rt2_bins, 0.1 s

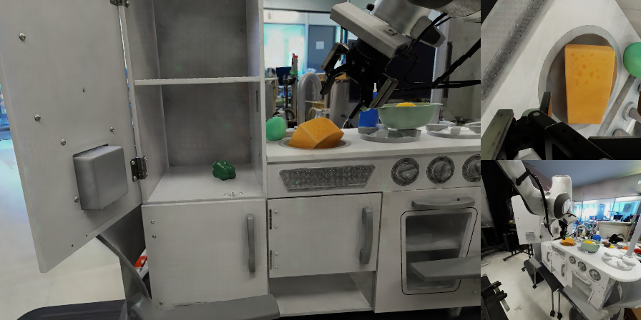R 780 4 176, 51 24 -82, 76 33 56, 81. Camera 207 406 231, 92 -30 -24, -32 -95 -4

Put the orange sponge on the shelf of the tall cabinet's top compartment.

0 129 126 127 129 128 127 20
